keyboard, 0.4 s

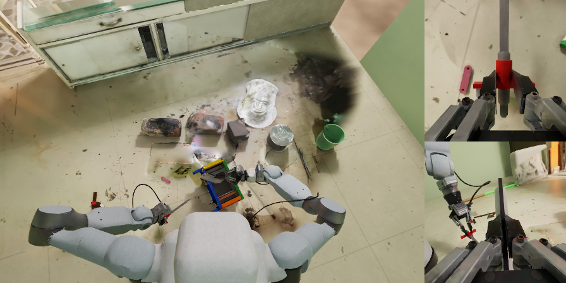R 38 1194 329, -100 5 -3, -2 16 99, 5. L -237 1380 150, 19 97 13, 60 -1 -80, 19. Camera 1509, 2 91 41, 100 -2 0

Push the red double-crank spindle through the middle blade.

R> d14 f26 w4 i6 q9 l13 x5 L> d37 r21 w36 e5 x14
